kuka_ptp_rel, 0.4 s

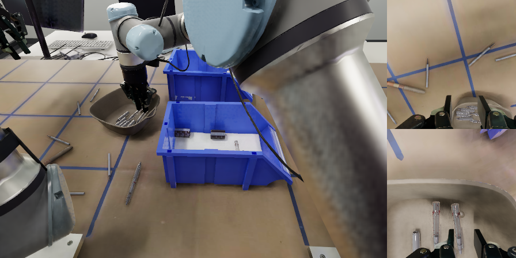R joints 127 -41 64 -113 -91 63, 549 203 49, 0 0 -100, -43 -90 0, 27. L joints -55 -100 -92 -86 79 -39, 530 522 254, 0 -23 -97, 97 -26 6, 34. Camera -68 -18 508, 74 5 -67, 5 -100 -2

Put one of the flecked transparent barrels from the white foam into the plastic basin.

R: PTP_REL {A1 -1.58, A2 -11.60, A3 2.77, A4 8.78, A5 0.01, A6 -14.14}
R: GRIP(27.3)
L: GRIP(33.5)
